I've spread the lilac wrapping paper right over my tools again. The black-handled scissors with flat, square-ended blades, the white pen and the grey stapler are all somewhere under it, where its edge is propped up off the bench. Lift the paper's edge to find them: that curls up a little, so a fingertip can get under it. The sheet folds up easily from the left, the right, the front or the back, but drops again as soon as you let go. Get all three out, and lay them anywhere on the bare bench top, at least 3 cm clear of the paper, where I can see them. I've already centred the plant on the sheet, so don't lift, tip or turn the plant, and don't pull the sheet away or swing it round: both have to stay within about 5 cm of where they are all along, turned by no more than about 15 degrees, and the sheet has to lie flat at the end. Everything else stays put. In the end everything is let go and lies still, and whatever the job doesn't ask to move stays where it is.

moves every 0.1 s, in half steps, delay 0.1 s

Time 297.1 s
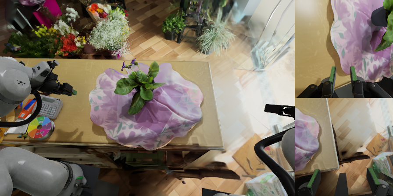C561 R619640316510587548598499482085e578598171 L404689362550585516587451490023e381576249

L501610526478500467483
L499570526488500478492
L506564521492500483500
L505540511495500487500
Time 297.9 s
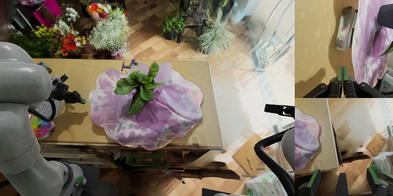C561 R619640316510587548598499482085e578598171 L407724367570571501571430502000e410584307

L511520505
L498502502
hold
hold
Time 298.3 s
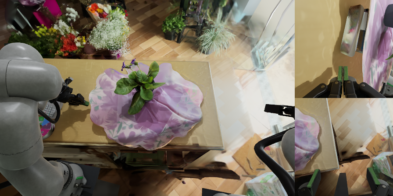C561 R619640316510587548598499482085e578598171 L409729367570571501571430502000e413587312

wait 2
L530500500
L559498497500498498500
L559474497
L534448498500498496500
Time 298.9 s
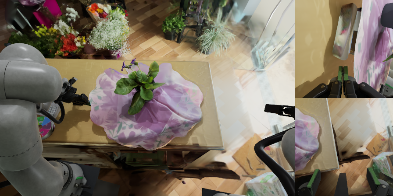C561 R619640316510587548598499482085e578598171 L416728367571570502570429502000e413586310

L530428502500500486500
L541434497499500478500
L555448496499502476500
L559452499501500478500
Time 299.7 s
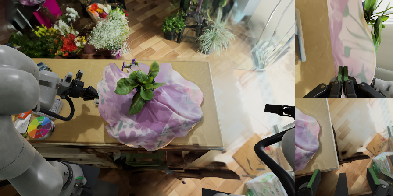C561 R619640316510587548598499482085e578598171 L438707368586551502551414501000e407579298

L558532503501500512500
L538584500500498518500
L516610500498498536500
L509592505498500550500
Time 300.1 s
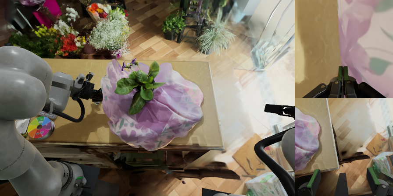C561 R619640316510587548598499482085e578598171 L448717367580560502560420502000e412579298

L470538519499500562500
L433510524498500566500
L418490549498498568540
L431492556496500570540
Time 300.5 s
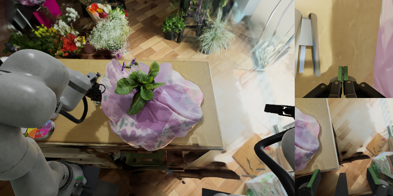C561 R619640316510587548598499482085e578598171 L439726372546589502589454502002e419580297

L440508563496500570540
L438516567496498566540
L461510542498498538540
L490500513499500512540
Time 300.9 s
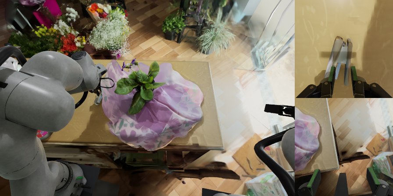C561 R619640316510587548598499482085e578598171 L427727385502600500600498503034e428583297

L500494496500500496536
L496494498500500498527
L500500498500500500518
L502500500500500500510
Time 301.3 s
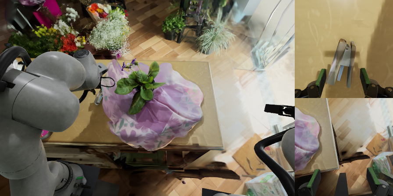C561 R619640316510587548598499482085e578598171 L427727385501600500600499503069e430585298

hold
hold
hold
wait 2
L496510498500524502500
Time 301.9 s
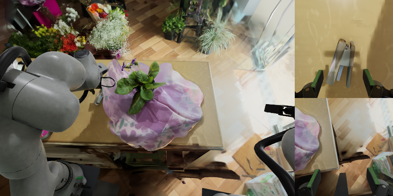C561 R619640316510587548598499482085e578598171 L427727385501600500600499503074e430585298

L495520495500548502500
L495532495500532500500
L496536498500508500500
L502536500
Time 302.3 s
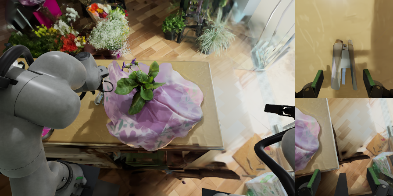C561 R619640316510587548598499482085e578598171 L426731384499600499598500482074e431586300

L506536503
L502520502500500498460
L500506502500500498460
L502496502500502498460
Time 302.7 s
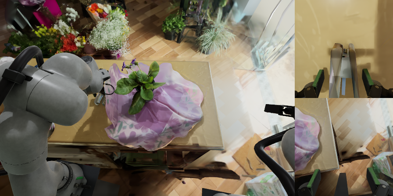C561 R619640316510587548598499482085e578598171 L426737384499600499598501482067e433589304

L504498498500502498460
L502500498500500500460
L500500498500500500460
L500500498500500500460
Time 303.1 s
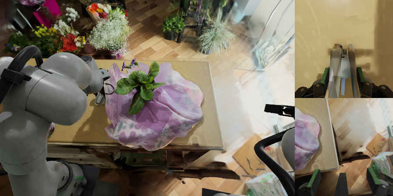C561 R619640316510587548598499482085e578598171 L426737385500600500598500482052e433589304

L500500498500500500460
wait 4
L494484499
L488468501
L490470501
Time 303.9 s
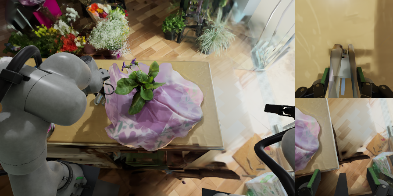C561 R619640316510587548598499482085e578598171 L425735385499600500598501482051e432589303

L496488500
hold
hold
L502498504
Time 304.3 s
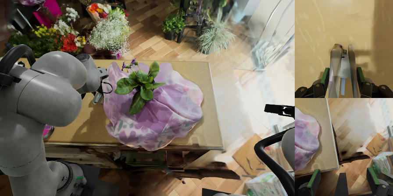C561 R619640316510587548598499482085e578598171 L424733384499600499598500482051e430587302

hold
hold
hold
hold
L470500498
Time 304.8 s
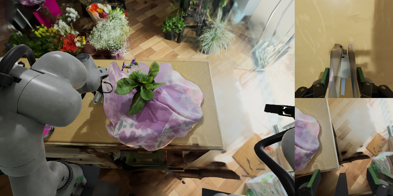C561 R619640316510587548598499482085e578598171 L425733384500600500598500482051e430587302

L440500499
L430498498
L436496498
L440498497
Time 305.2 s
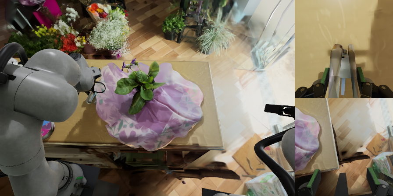C561 R619640316510587548598499482085e578598171 L414733384499600499598500482051e427586303

L436500496
L437498505
L438496511
L438498513
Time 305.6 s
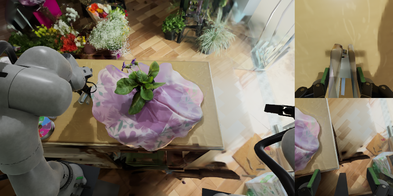C561 R619640316510587548598499482085e578598171 L401732385499600500598500482051e423586305

L446500528
L459502539
L461504542
L468504528
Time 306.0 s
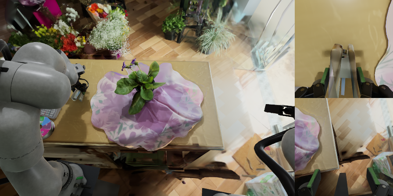C561 R619640316510587548598499482085e578598171 L390732391499600500598501482051e420588310

L479506522
L486510518
L486512516
L488508515
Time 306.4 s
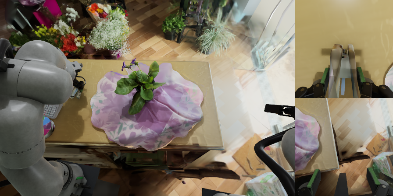C561 R619640316510587548598499482085e578598171 L385733395499600499598501482051e419591314

L490506513
L493506511
L495506505
L498508504
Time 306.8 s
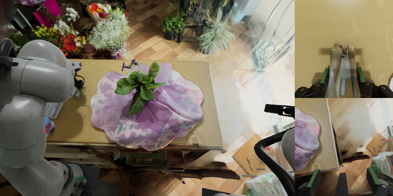C561 R619640316510587548598499482085e578598171 L383734397499600499598501482051e419593317

L500512500
L498512500500502498524
L498506502502502498524
L498500502502500498524
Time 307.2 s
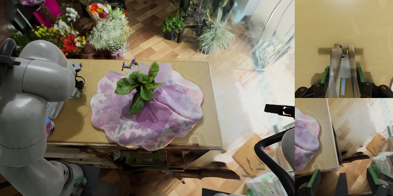C561 R619640316510587548598499482085e578598171 L383736397500600499598500482055e419593318

L500500500500500500517
L502500498500500500508
hold
hold
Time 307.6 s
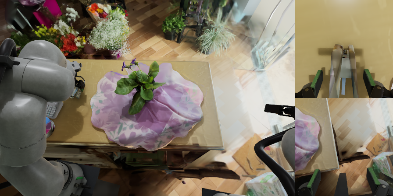C561 R619640316510587548598499482085e578598171 L383736397500600500598500482075e418592317

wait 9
L500462500
L500422500
L520410468500510500460
L538432436498518500460
L560470404500526502460
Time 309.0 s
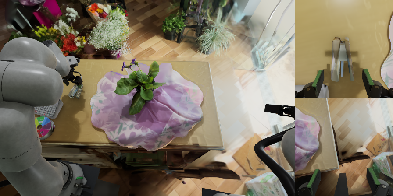C561 R619640316510587548598499482085e578598171 L386723394501600500597499477068e414585307

L567482397504532502460
L570486385504534502460
L568486385504534502460
L567482389502534502466
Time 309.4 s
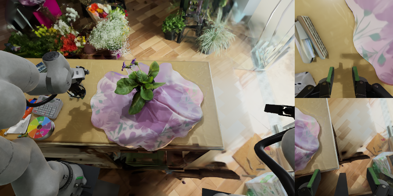C561 R619640316510587548598499482085e578598171 L400719373499600502589501454030e402575287

L567484393502532502475
L575488396502532502484
L580492401502534502494
L591494410502534502500
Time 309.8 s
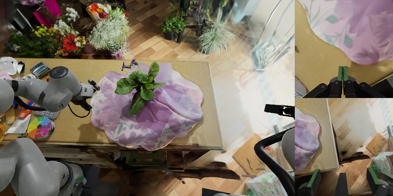C561 R619640316510587548598499482085e578598171 L416716351499600504574503433000e383573270

L596494419502534502500
L605494426502534502500
L609496428500532504500
L611496429500532502500
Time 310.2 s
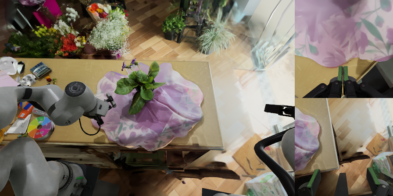C561 R619640316510587548598499482085e578598171 L437714334500600506554505416000e380574264

L611496431500532502500
L605502428504532502500
L602504423507532505500
L588510416523528509500
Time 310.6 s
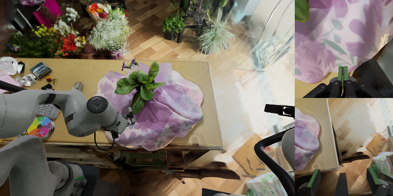C561 R619640316510587548598499482085e578598171 L460713319500600509531509405000e385573266

L577512414537524510500
L567516413545524509500
L567518413545524509500
L551540442549516508500
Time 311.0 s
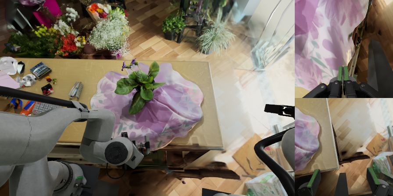C561 R619640316510587548598499482085e578598171 L475716301498594534510534407000e399572263

L538560464554510506500
L519584494550504504500
L516590504548502502500
L509560511528500499500
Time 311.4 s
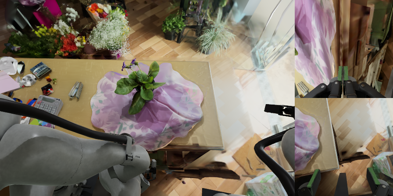C561 R619640316510587548598499482085e578598171 L481728294498576565501565424000e423575266

L505530509508498499500
L503498510
L497496506
L496504498
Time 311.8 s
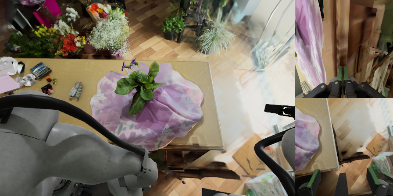C561 R619640316510587548598499482085e578598171 L482734296498571571502571429000e436580271

hold
hold
hold
hold
